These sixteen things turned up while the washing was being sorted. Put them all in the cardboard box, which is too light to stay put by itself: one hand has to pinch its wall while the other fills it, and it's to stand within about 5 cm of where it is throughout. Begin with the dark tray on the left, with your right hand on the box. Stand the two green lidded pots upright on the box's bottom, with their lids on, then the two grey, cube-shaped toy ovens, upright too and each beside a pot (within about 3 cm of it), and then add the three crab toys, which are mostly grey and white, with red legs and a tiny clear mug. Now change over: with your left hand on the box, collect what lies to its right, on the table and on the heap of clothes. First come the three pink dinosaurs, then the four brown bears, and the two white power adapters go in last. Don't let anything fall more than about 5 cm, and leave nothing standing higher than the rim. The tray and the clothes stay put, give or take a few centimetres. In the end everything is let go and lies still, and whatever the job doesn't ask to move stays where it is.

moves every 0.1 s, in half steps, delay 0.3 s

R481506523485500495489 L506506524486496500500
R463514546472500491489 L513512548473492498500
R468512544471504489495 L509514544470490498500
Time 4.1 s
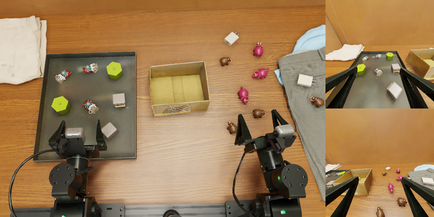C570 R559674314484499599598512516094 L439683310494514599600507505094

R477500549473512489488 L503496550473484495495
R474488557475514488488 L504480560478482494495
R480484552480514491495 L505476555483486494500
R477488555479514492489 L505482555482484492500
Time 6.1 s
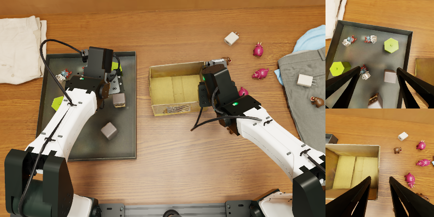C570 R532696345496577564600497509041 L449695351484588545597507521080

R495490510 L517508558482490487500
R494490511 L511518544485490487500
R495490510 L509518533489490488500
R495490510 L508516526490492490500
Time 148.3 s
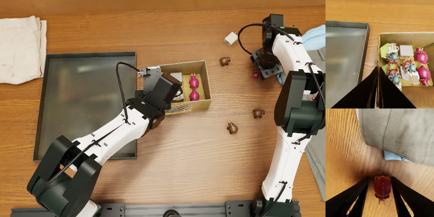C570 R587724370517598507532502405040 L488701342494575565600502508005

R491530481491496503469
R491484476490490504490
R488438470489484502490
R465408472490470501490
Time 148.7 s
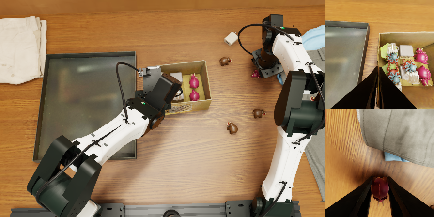C570 R588724371517598507532502405031 L488701342494576565600502508005

R446382493501458501490
R429382504508450500490
R408396504508444500490
R424430501506454500490
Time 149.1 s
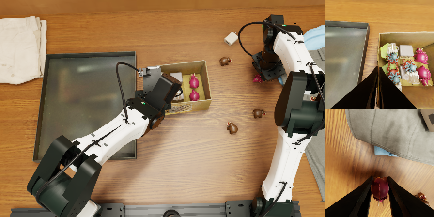C570 R586718364516599498539492408031 L488701342494576565600502508005

R428442496501456499490
R427438489499454499490
R437440494501460499490
R429432498507456499490
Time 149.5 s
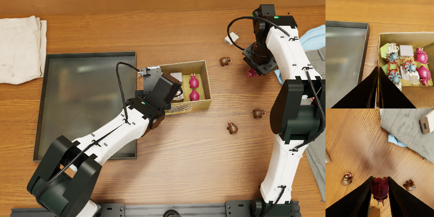C570 R575708364516599502558492419031 L488701342494576565600502508005

R425428494506454497490
R438434493504460499490
R429434492506458497490
R427436489504454496490
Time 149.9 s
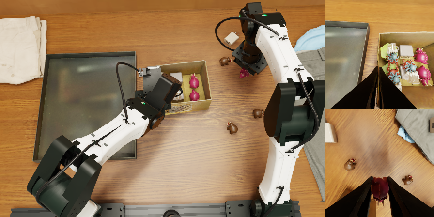C570 R565704362517599502573489432031 L488701342494576565600502508005

R437444491504462499490
R427444489507458499490
R421448486504454499490
R434452485504460499490
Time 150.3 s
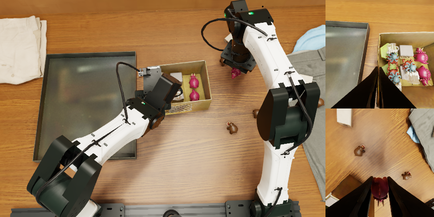C570 R555699361518598505584487448031 L488701342494576565600502508005

R424456486504458499490
R420462482504456496490
R428464485504462496490
R420470482503458497490
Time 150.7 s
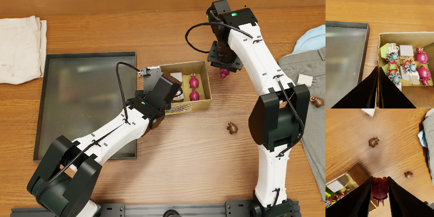C570 R545697360517598507592486463031 L488701342494576565600502508005

R420474482503456497490
R431480482502462496490
R426496482500458494490
R423512485500454494490
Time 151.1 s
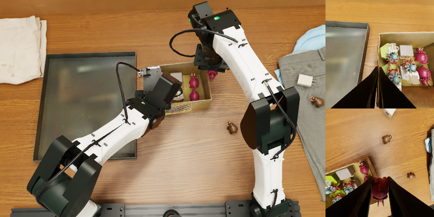C570 R533694358517598512597485481031 L488701342494576565600502508005

R442516486497462494490
R473544492496474496490
R503568500495484494490
R516580496492488494490
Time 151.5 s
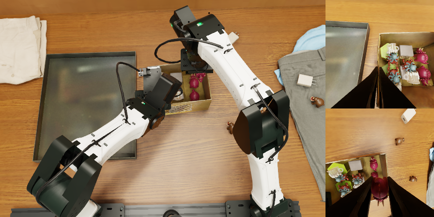C570 R522694356516597517599484499031 L488701342494576565600502508005

R517556492492490494490
R516550493490492495490
R511548498493494496490
R509554497494494497490
